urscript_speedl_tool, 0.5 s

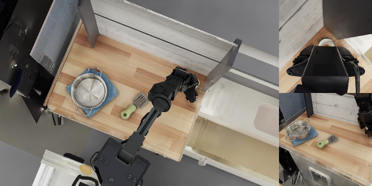R 138 1328 190, 30 95 12, 39 -1 -92, 51. Camera 1351, 0 99 12, 100 0 0

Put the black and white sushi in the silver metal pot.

speedl(in_tool([-0.001, -0.002, -0.001, 0.00, 0.01, -0.02]), a=5)
rq_move(255)
